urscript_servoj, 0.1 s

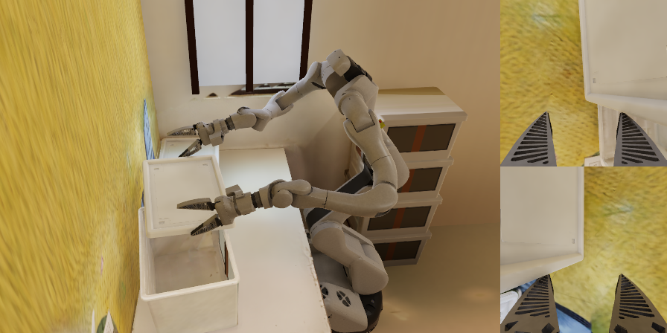R joints -21 -40 -56 -125 -60 -53 38, 684 -62 383, 95 18 -27, 26 5 96, 118. L joints 77 56 -18 -123 34 17 -22, 626 413 374, 96 -1 -28, -28 1 -96, 119. Camera 524 1571 1377, -8 -82 -56, -99 10 0
servoj([-0.3587, -0.6993, -0.9713, -2.1814, -1.0547, -0.9178, 0.6617]) # right
rq_move(4) # right
servoj([1.3419, 0.9860, -0.3095, -2.1473, 0.5911, 0.3046, -0.3864]) # left
rq_move(3) # left

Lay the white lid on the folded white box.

servoj([-0.4465, -0.7794, -0.8709, -2.2347, -0.9912, -0.8442, 0.6222]) # right
rq_move(3) # right
servoj([1.2898, 0.9892, -0.2035, -2.2378, 0.6283, 0.4055, -0.4112]) # left
rq_move(5) # left
